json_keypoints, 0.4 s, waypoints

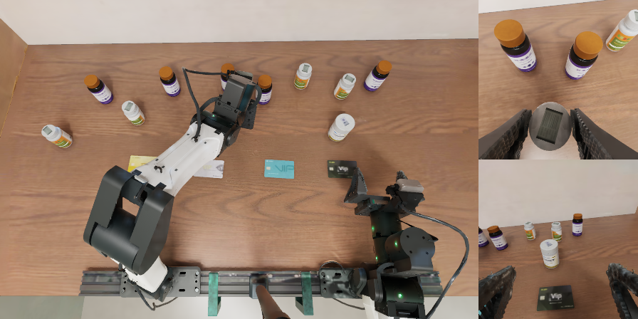R 237 -267 173, 99 -8 -14, -9 -99 -8, 94. L 453 50 116, 67 -14 -73, -21 -98 0, 38. Camera 63 39 788, 33 2 -94, 0 -100 -2
{"right": {"points": [118.8, -257.6, 189.0, 242.6, -210.8, 176.9, 231.9, -324.2, 168.3]}, "left": {"points": [372.3, 67.5, 203.3, 447.0, 21.9, 116.2, 459.2, 78.9, 116.3]}}

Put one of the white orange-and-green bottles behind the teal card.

{"right": {"points": [118.8, -257.6, 189.2, 242.5, -210.8, 177.2, 231.9, -324.2, 168.5]}, "left": {"points": [374.4, -40.1, 201.5, 437.3, -96.2, 115.4, 448.8, -79.9, 115.5]}}
